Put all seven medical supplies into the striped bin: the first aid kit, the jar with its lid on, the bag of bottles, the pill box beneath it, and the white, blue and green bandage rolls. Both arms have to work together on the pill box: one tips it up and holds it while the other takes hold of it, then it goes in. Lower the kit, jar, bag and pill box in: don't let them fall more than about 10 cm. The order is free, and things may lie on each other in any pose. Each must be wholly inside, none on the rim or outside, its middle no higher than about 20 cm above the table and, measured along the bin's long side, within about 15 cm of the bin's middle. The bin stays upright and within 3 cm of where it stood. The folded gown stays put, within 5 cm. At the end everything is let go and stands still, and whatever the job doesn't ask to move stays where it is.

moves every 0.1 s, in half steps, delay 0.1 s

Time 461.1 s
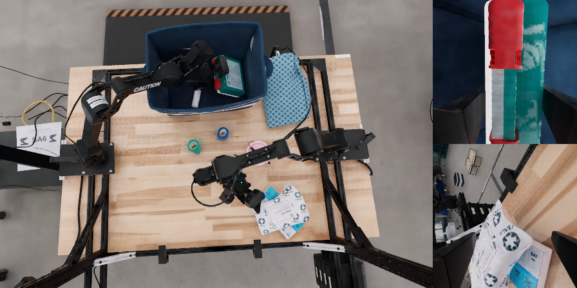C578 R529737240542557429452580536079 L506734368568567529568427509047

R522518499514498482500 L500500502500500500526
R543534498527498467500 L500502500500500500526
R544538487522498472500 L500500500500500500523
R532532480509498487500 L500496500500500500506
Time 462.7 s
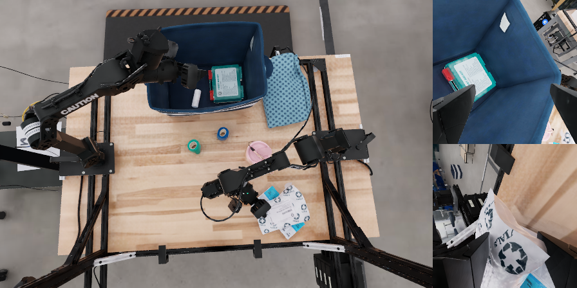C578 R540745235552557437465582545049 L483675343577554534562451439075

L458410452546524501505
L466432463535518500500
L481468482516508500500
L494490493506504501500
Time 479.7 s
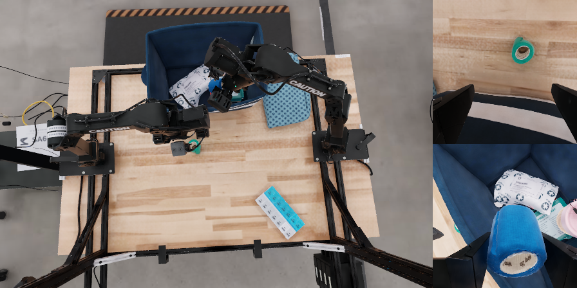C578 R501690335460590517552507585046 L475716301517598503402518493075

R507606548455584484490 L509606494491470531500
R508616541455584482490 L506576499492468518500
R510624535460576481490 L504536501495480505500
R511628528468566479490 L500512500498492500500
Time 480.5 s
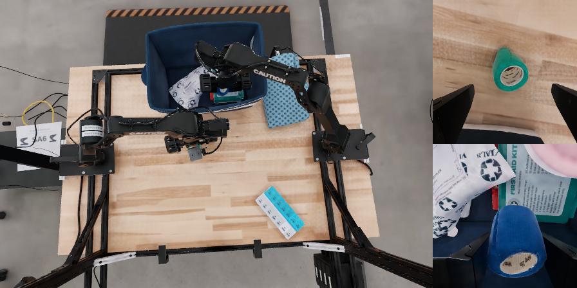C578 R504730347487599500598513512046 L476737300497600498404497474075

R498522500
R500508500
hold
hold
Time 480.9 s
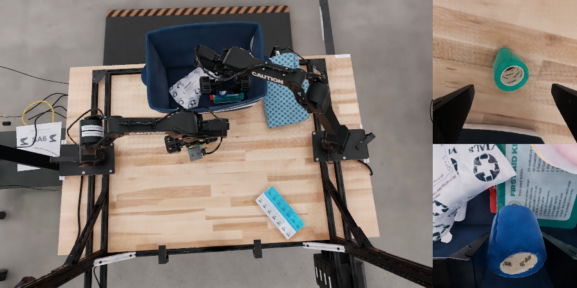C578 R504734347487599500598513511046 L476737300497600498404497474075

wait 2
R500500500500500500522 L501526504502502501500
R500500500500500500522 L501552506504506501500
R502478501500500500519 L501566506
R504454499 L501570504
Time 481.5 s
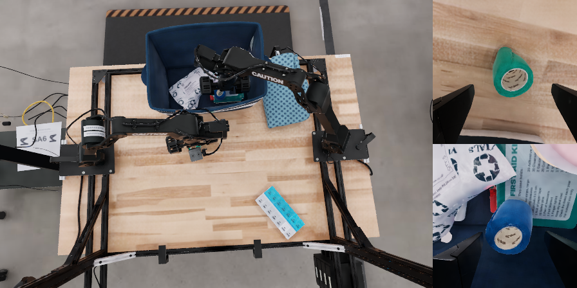C578 R503733347486599500598514511066 L476745301497600501403497476075

R501422496507496504500 L500554502
R498408490512494507500 L500538500
R494390475523480517500 L500518500500500500460
R494380465530470524500 L498508500500500500460
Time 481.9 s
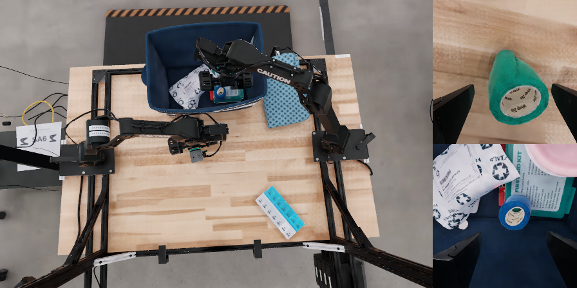C578 R503715345481598506597518517066 L476753301497600501403497476063

R511382452534460529500 L500502500500500500460
R528390444532458531500 L500500500500500500460
R541404433532452531507 L500500500500500500460
R550412424532450531507 L498500500500500502460
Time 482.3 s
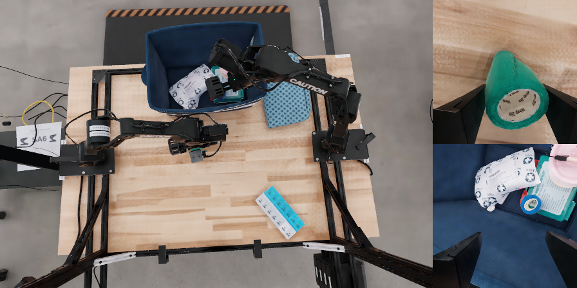C578 R506695336460590518584529546068 L476753301497600501403498476049

R554424417530450532510
R553436413528452532507
R541454429523460525500
R530470446519468518500
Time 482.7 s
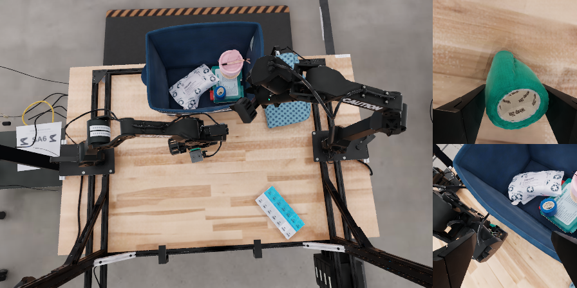C578 R516680320435574517556532576079 L476753301497600501403497476049

R517486475511484510500
R506496490503496503500
hold
hold
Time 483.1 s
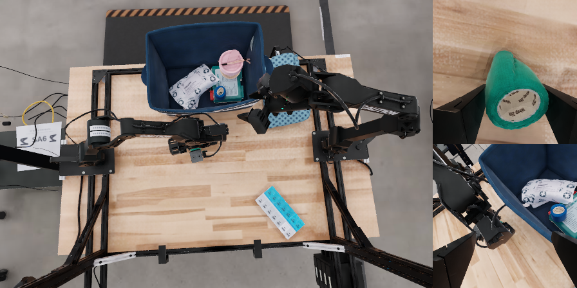C578 R519677314429569514546531584079 L476753301497600501403497476049

hold
hold
L500476498
L502450500
L511410495502504489490
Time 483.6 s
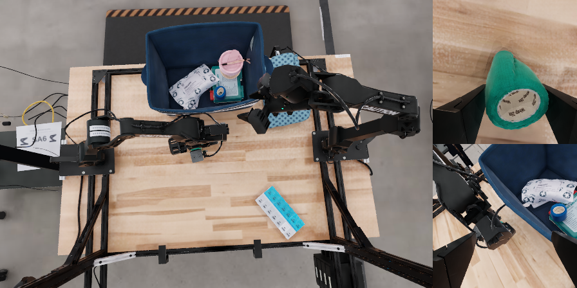C578 R519677314429569514546531583079 L477750301497600501403497476049

L520384491502508481490
R513522476504492491500 L533364490501502469490
R526540453506484482500 L535360490500494465490
R542564426510474473500 L539360499492472457490
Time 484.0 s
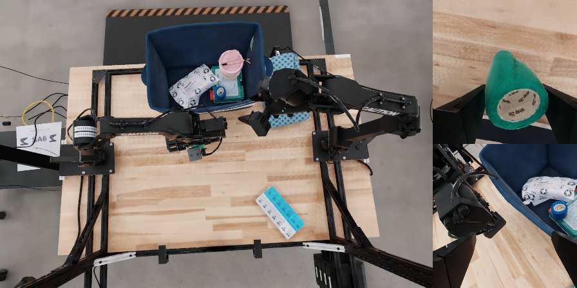C578 R521680309433573511543526586079 L483723299515599502404515477049

R553574411511468469500 L541360507483456455490
R559580404512462466500 L542364523472438453490
R559580404513458468500 L543368533466430453490
R561580403513456470500 L539392552459422456490
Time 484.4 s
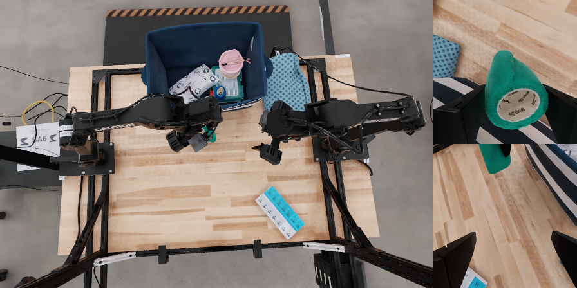C578 R531694293446584504527513595079 L491700302541591499424534445049

R564580405514454472500 L539408567456420461490
R564580407514452474500 L536438582451418468490
R566580406513450476500 L534458591448418473490
R568576408511450479500 L533498597446420480490
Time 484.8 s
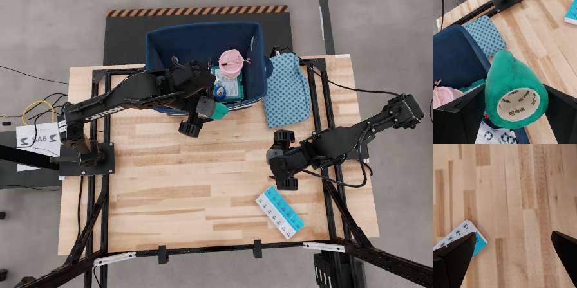C578 R543709274463593497496501600079 L499683316562578505477524406049

R569576410510450481500 L534520599442422483490
R571576411508450484500 L536554598439424488490
R574578412506450484500 L537576596437424493490
R572578415504454489500 L537602586437430496490
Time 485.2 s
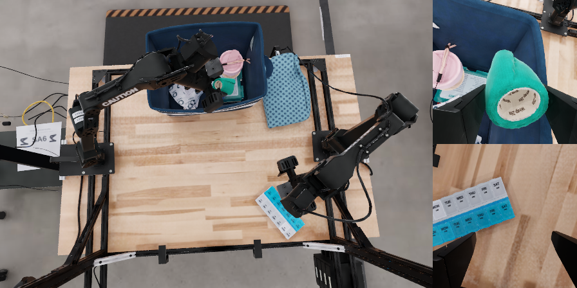C578 R557725256477597493462498592079 L506690337565575511533485407049

R571578419502456491500 L537614576440434498490
R550566443501468496500 L536622563446444498490
R533556465500480498500 L534624556452450499490
R515530486500492498500 L527604537469468499490
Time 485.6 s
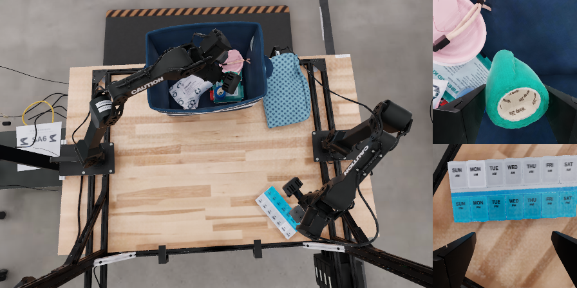C578 R569739242484598489439499579079 L512713351561579510568455443049

R505510495 L524582521484482500490
L518556508496494499490
L515542503
L508524500
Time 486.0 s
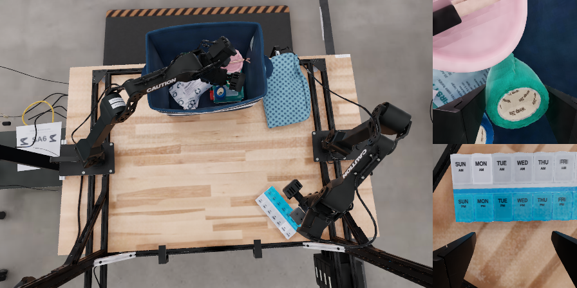C578 R571741241485598489437500578079 L516729355560580508574449456049

L502508500
hold
hold
R504528499 L500500500500500500520
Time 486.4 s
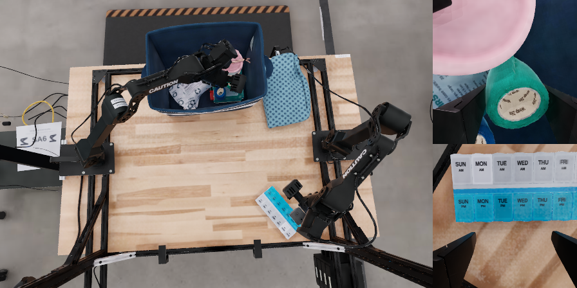C578 R571741241485598489437499578079 L517731355560580508574449456049

R508556500 L500500500500500500520
R506566501 L487476499500500500517
R502560500 L475452498
R495542497 L465416482501500498500
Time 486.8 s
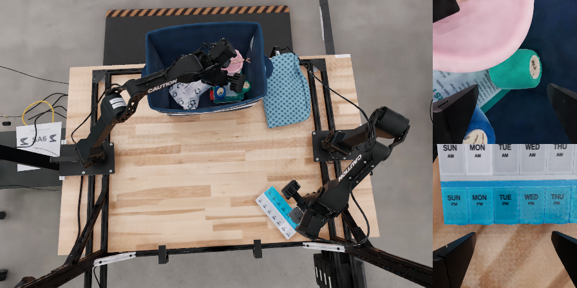C578 R572751241485598489437500577079 L516728355560580509574449456067

R490526492 L458396471503502495500
R486510483500510500500 L457384449510508491500
R484502475502520500500 L457384432518514488500
R475496465501534498500 L461398413536532489500
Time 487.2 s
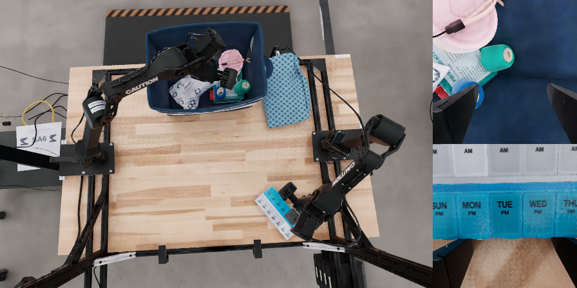C578 R569756238485598490442499581079 L507704346565576510569448449067

R468500460501544498500 L462414402554548493500
R462500460501550498500 L469442407568560500500
R458500463501550498500 L475468413571566506500
R455498466501550496500 L477488419574566509500
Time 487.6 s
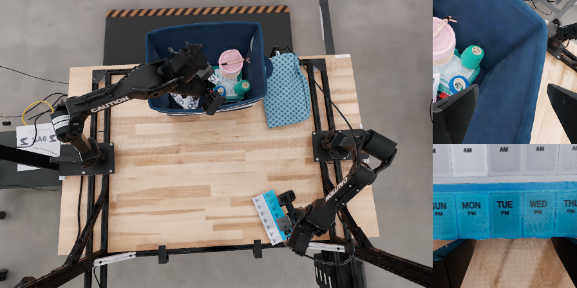C578 R562756230485599497470499595079 L501690327571569513539477411067

R452498470501550496500 L477498421575566511500
R449498475501550498500 L476510417573568511500
R443498479500550498500 L475520413571570514500
R447500484499550496500 L470540400569572514500
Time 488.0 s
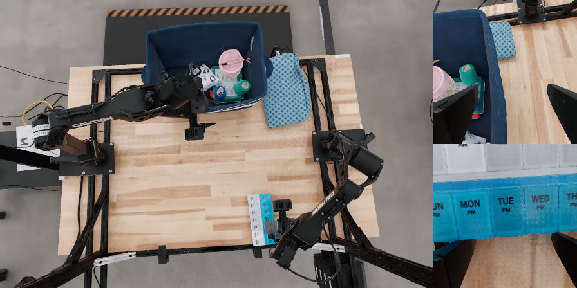C578 R552756225486599503505498600079 L496691310573568511490526404067

R445500486499550496500 L465556389565574513500
R442500497499540496500 L460572386556570511507
R440500506499530496500 L460580384550568511507
R442500514499516496500 L459582387545564508508
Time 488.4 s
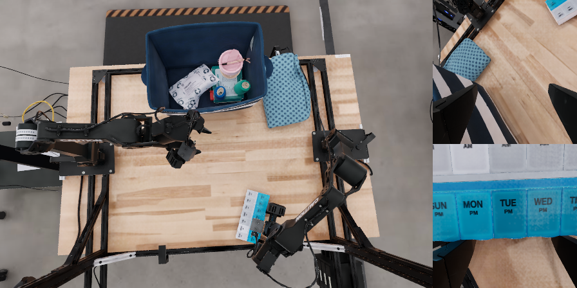C578 R542756223490599505530498595079 L489701290572570503450555433071

R445498517499506496500 L457582387540564505500
R478466509499508496500 L453584390537564501506
R510436498499512496500 L451584390534564498500
R501442514500548490500 L448584393532564495500
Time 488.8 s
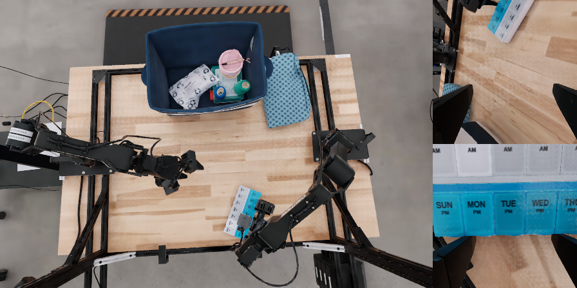C578 R535750226493600506539497592079 L478720265568572488427567485079

R475464543500580484500 L444582396531562493500
R463480558501600479500 L454564418523550492500
R466480557502598481500 L465546439517538492500
R475492549500598482500 L483524471507518496500
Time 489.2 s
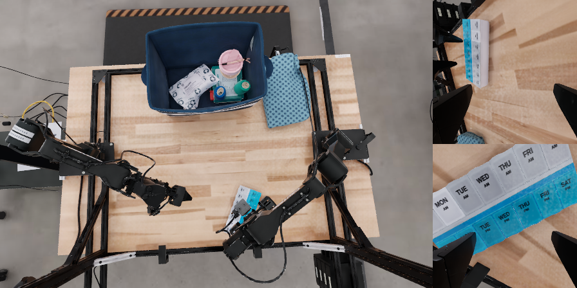C578 R530745234507600507579491560079 L469732250566571477431570520080

R479500542498598482500 L493510489504506499500
R482506537499596480500
R481504533502592481500
R487502530502574483500
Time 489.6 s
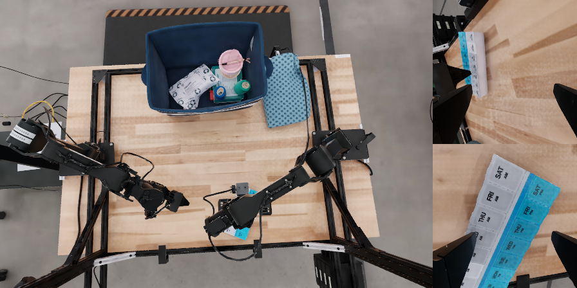C578 R525745243522597496597478490079 L467734247565571475433570525080

R489502523501556487500
R494498510501528494500
R499500502501510498500
hold
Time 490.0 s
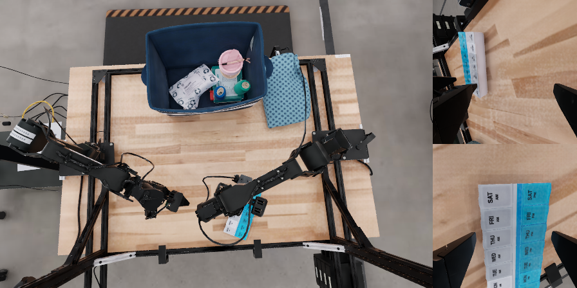C578 R524745246525596491590473466079 L467734247565571475433570525080

hold
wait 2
R498518507
R495534512
R496540509
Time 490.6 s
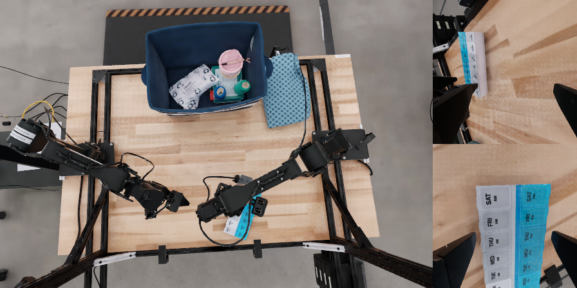C578 R524747246526596491590472466079 L467734247565571475433570525080

R499536502
R500524500
R500518500
R500514500
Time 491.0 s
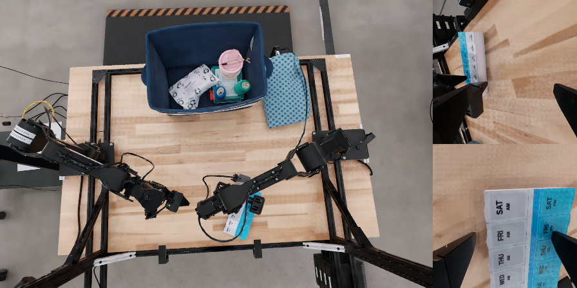C578 R523753247526596491590473466079 L467734247565571475433570525080

R500518502
R503514503
R502510501
R502510501
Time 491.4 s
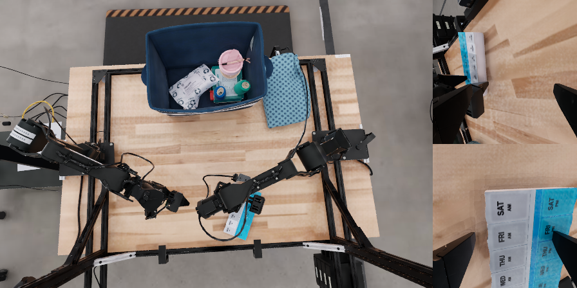C578 R523753247525596490590473466080 L467734247565571475433570525080

R504510501
R502510501
R502510501
R502510501
R502510501
R504510501
R503510503
R502510501
R502510501
R502510501
R506506501501498498483
R512504497501498498483
R510500498503500505489
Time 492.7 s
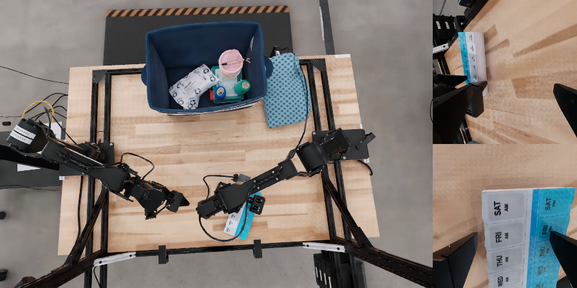C578 R524753247526596490590472466071 L467734247565571475433570525080

R507500502507500511500
R506498501509500520500 L527500492
R510496498513500528500 L553502481
R512494499517500537506 L585498469
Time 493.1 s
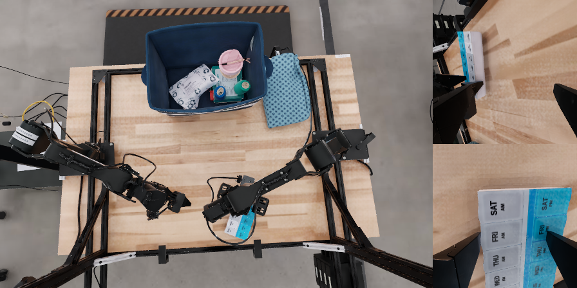C578 R525752246516599494592483466067 L470735246565572475433570525080

R514492499518500541500 L604500463
R516492498517500543500 L614502460
R518494498518500543500 L614502460
R518494498518502543500 L610502461
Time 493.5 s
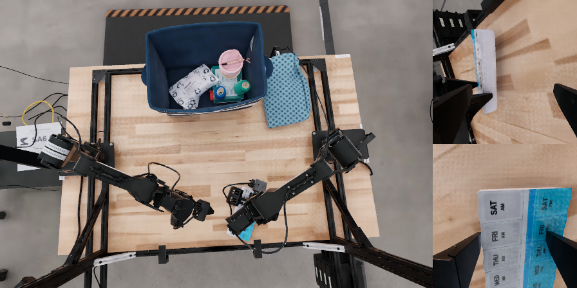C578 R528749245486599505593515466066 L491736239565572475433570525080

R520496497518502543500 L606502460
R520498497518500541500 L583502468
R518500498516500539500 L560500477
R515502501513500530500 L531500491
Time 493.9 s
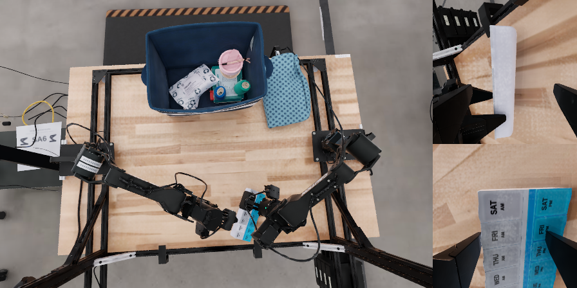C578 R531747244454587517582549470066 L511737232565572476432569525080

R513506501509502520500 L509500496
R507506502506502509500
R505506503
R503508503
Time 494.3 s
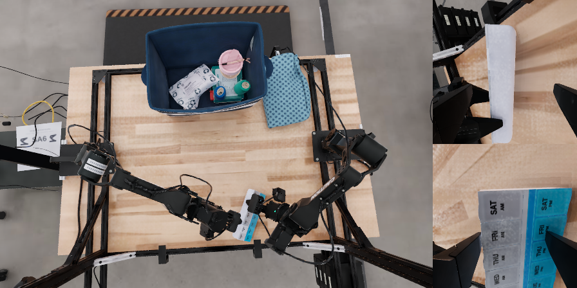C578 R532746243445581521576559472065 L512737232565572476432569525080

R503508503
R502506501
R503508503
R503508503
R503506503
R503508503
R503508503
R503506503
R505506503
R503508503
R503508503
R503506503 L515502494500500502500
R503506503 L530506487501500506500
R503508503 L539518482501500506495
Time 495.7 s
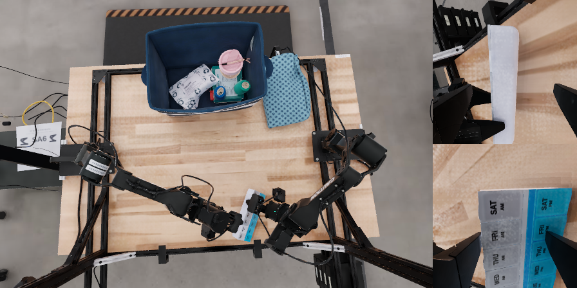C578 R532746243445581521576559472065 L514738231564573476432569525080

R503506503 L541526482501500506495
R503506503 L534528486500500502493
R503506503 L528526489
R503508503 L521522493500500500495
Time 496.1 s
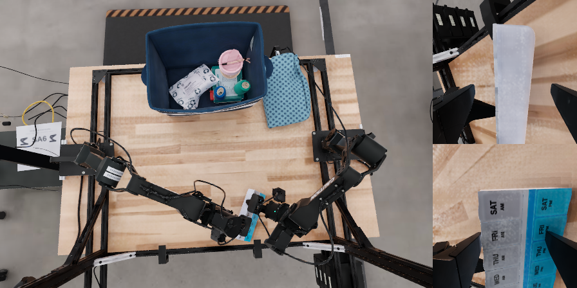C578 R532746243445581521576559472065 L522744227562575476430566526072

R504508501 L517516492
R503506503 L509508496500500500460
R503508503 L504502499500500500460
R502506501 L500500500500500500460
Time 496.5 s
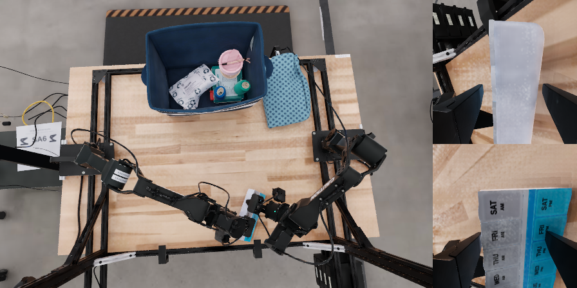C578 R532746243445581521576559472065 L524746227562575476430566526048

R503508503 L500500500500500500463
R503508503 L502498500500500500467
R503506503 L500500500500500500467
R503508503 L500498498500500500467
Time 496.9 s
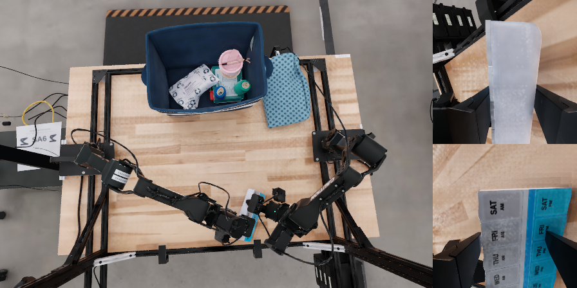C578 R532746243445581521576559472065 L524747227561575477429566526034

R503508503
R503506503
R503508503
R503508503
R505506503
R503506503
R503508503
R503506503
R503508503
R503506503
R503506503
R503508503
R503506503
R503506503
R503506503
R503508503
R502508501
R503508503
R503506503
R503506503
R503508503
R503508503
R505504503501500498515
R503498503501500498515
R509486502501500498510
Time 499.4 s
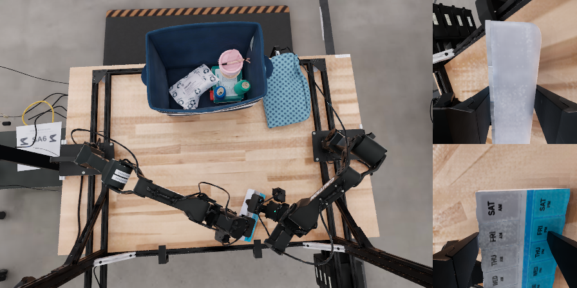C578 R533747244446582521577558472074 L524747227561575477429566526034

R513468493
R535450483
R554442477
R575422468506488499500 L491476506
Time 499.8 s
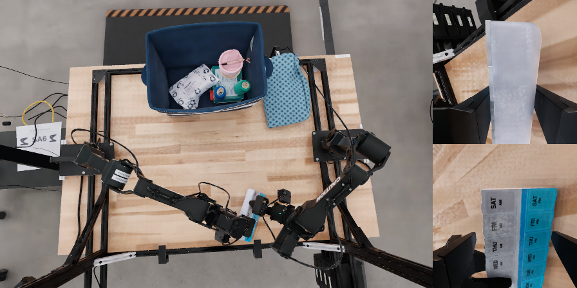C578 R538740242447582521577557473079 L524747227561575477429566526034

R588410465515476494500 L479456507
R575420472517474494500 L470426528504498499490
R558440484516480496500 L466406547510494498490
R527470493506490499500 L468402573516486498490
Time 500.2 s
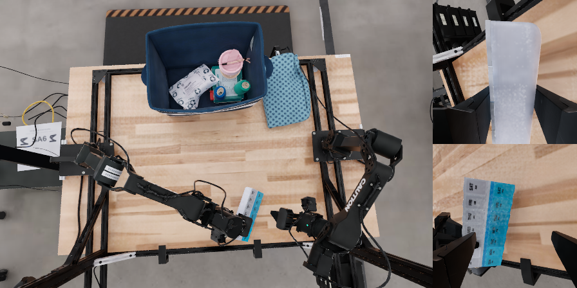C578 R553725236447582522582556489079 L520736230562575478429566526034

R510488498 L473406593522480499490
L476410605522476499490
L478410608524476498490
L477414608522472497490
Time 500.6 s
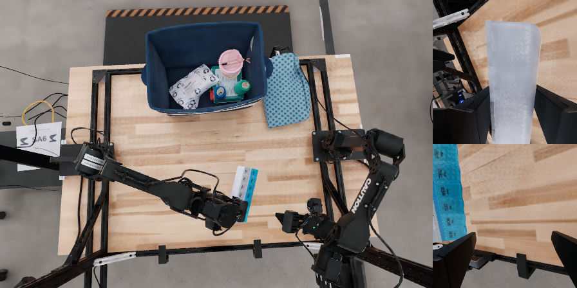C578 R555722235446582521582556492079 L515714250565576500426563526034

L477418610519470495490
L476422613518468496490
L474422615513464495490
L472426616508458492490
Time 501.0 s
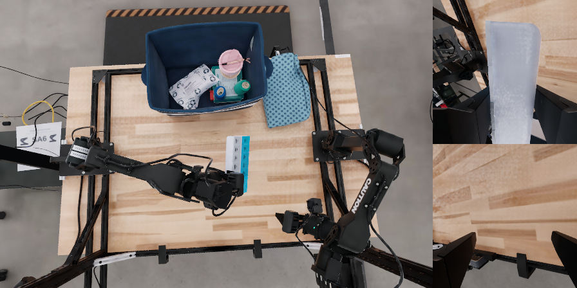C578 R555722235446582521582556492079 L511698273564573524424562517034

L471430618503454487490
L468436623494444483490
L468442623487438479490
L464456626479430472490
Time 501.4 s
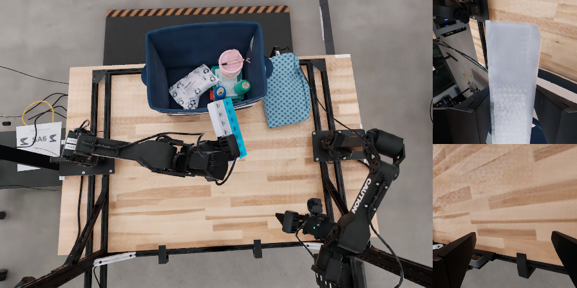C578 R555722235446582521582556492079 L505685297559567546430570488034

L463464628474426467490
L461484629469422464490
L460500625467420465490
L460524625470422468490
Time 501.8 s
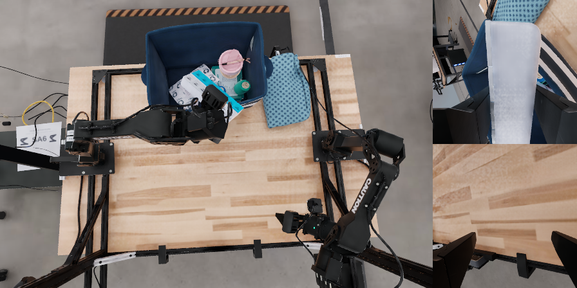C578 R555722235446582521582556492079 L499680320547565560461576448034

L458538625473424472490
L458554619478426476490
L458564615483428479490
L459578604488432484490
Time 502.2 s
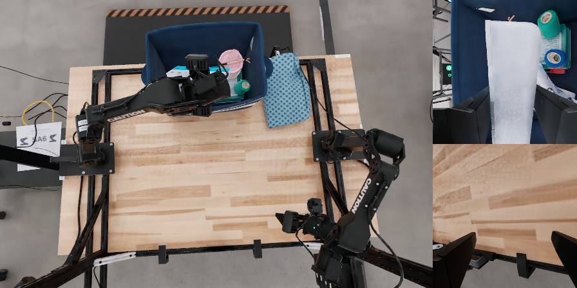C578 R555722235446582521582556492079 L491688345524569568510568428034

L461588596493436489490
L464596583499448496490
L468598571502456501490
L479580548503476503490
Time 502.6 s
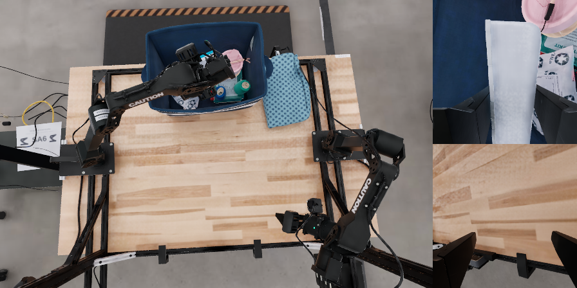C578 R555722235446582521582556492079 L483706363499570571542565437034

L489558529503490503490
L496540519
L498536517
L496522511
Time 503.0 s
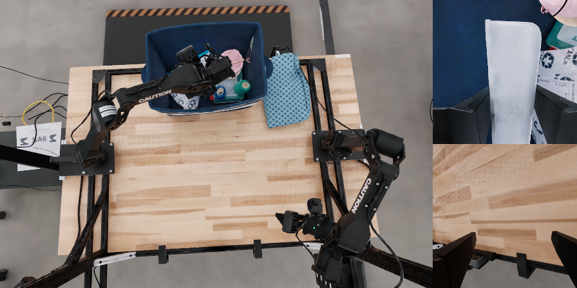C578 R555722235446582521582556492079 L481718369493569572546566441034

L499510502
hold
hold
hold
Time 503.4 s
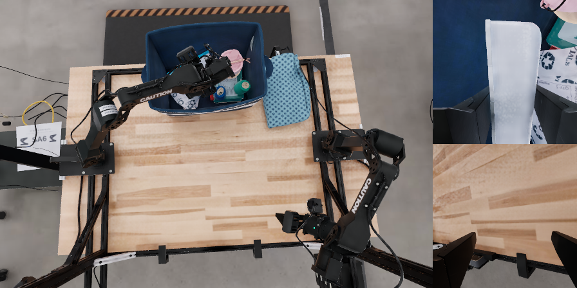C578 R555722235446582521582556492079 L481720370493569572546566441034

hold
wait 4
L500500500500500500527
L500500500500500500527
L500500500500500500523
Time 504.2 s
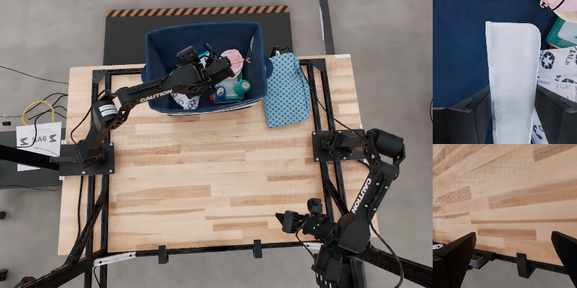C578 R555722235446582521582556492079 L481720370492569572546567441054

L500498500500500498505
hold
hold
hold
